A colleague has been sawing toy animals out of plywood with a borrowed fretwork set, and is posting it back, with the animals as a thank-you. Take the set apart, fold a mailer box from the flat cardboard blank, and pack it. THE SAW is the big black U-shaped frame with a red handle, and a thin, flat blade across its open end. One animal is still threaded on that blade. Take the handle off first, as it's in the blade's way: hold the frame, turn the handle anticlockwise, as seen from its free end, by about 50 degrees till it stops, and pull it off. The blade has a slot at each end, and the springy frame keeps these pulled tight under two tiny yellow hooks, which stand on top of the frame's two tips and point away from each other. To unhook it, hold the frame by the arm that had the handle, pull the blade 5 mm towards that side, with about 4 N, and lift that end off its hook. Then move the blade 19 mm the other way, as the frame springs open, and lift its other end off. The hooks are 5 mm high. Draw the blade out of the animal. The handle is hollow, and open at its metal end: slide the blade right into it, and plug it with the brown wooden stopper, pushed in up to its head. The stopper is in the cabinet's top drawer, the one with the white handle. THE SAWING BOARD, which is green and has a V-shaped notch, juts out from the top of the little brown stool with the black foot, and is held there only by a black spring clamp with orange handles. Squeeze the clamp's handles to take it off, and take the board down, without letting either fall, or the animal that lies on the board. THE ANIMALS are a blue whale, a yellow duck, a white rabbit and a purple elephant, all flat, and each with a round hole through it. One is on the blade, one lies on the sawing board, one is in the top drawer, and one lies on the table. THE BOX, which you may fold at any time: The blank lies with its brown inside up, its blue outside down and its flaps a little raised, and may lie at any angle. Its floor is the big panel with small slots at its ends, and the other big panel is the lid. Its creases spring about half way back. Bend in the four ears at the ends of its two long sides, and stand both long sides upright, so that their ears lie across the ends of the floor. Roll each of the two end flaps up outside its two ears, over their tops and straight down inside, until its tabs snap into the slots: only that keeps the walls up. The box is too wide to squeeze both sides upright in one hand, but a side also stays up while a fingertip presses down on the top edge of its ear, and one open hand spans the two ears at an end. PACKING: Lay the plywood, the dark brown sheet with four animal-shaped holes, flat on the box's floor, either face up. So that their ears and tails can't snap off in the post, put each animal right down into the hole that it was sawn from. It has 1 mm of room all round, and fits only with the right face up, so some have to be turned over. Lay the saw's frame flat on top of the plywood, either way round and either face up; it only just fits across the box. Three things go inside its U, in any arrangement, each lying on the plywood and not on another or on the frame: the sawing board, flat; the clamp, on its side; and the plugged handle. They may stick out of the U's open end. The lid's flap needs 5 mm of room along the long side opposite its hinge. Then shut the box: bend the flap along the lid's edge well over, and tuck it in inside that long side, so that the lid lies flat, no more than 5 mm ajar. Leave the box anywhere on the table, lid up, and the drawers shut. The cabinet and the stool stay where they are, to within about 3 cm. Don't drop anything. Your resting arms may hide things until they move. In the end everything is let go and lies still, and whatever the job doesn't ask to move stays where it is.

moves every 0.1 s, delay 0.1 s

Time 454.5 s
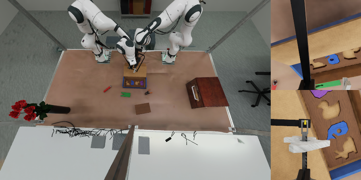C572 R484717386497600499458498409006e393602447 L487717407476581447591500459009e602600446

R497496500504500508495e511506494 L502500499e500500500
R500498499503500506495e510506493 L502501499e500500500
R501502499503499505495e509506492 L502502498e500500499
R502504499502499504495e509506491 L503504499e499501498
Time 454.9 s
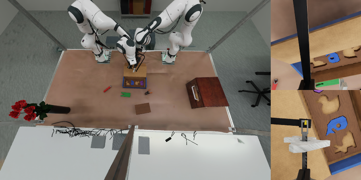C572 R483714387494600500458498409006e393602446 L487716407476581446591500459009e602599446

R502504499502499504495e508506491 L503504499e499501498
R502502500504500506495 L503504499
R502503500504500506495 L502504499
R503503499503500505495 L502503499
